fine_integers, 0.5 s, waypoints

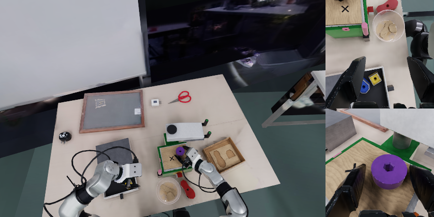R 371 -94 106, 60 70 -38, 76 -65 -1, 61. L 216 97 223, -2 -59 -81, -99 -12 11, 57. Camera 73 -4 1067, 50 1 -87, 3 -100 1
37087,-9430,10599,-20703,-9475,-13884,6133,21609,9722,22254,19736,-16938,5297,5675

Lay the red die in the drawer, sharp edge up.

35799,-10714,12599,-20728,-9489,-13906,6158,21610,9722,22255,19723,-16950,5278,5652
